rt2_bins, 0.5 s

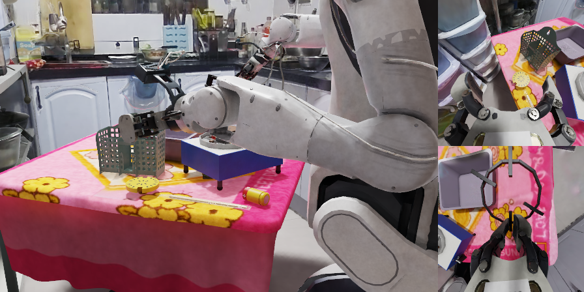R 579 -395 209, 62 20 -76, 18 -98 -11, 6. L 454 247 193, 95 -13 -29, -13 -99 0, 126. Camera -159 890 395, 52 -81 -28, -84 -54 0

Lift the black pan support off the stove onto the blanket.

0 148 127 83 116 147 107 255 128 128 128 128 128 128 0
